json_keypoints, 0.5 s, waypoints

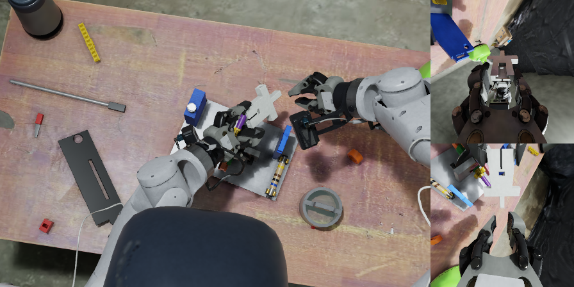R 475 -143 220, 12 67 -73, 68 48 55, 24. L 415 -53 215, 72 -57 -40, 68 48 55, 48. Camera 181 -15 1303, 15 2 -99, 15 -99 0
{"right": {"points": [460.0, -223.6, 308.2, 459.9, -153.7, 208.2, 489.7, -132.9, 232.2]}, "left": {"points": [328.9, 14.9, 263.4, 438.2, -37.3, 234.0, 391.9, -69.5, 196.8]}}

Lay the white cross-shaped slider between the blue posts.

{"right": {"points": [462.8, -201.5, 286.6, 463.0, -132.7, 185.9, 492.6, -111.4, 210.0]}, "left": {"points": [328.9, 15.0, 263.4, 422.9, -47.8, 221.7, 407.2, -58.8, 209.0]}}
